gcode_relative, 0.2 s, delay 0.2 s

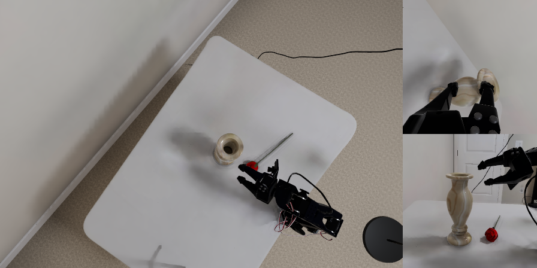R 202 46 212, 88 22 -43, 48 -51 72, 29. Camera 261 136 975, 12 -12 -99, -74 -68 0

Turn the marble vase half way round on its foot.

G91 G1 X-3.9 Y3.7 Z0.7 A0.2 B-0.6 C1.3 S29.6
